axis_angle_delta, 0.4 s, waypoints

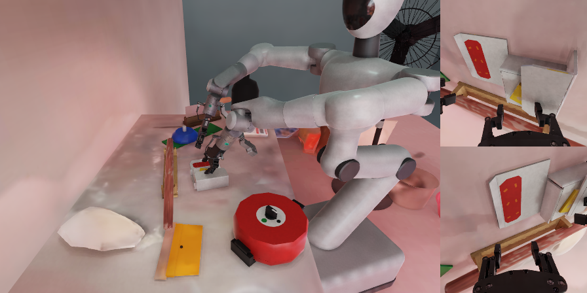R 563 -216 86, 45 34 -82, 6 91 41, 48. L 567 -61 79, 35 -41 -84, 8 91 -41, 49. Camera 762 745 646, -25 -82 -51, -95 30 -1

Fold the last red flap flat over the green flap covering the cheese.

right position: 0.0 0.0 0.0; rotation: 0.07 -0.74 -0.67 0.1; gripper: 4.9
left position: -0.1 0.3 1.1; rotation: 0.74 0.64 0.22 0.4; gripper: 4.8
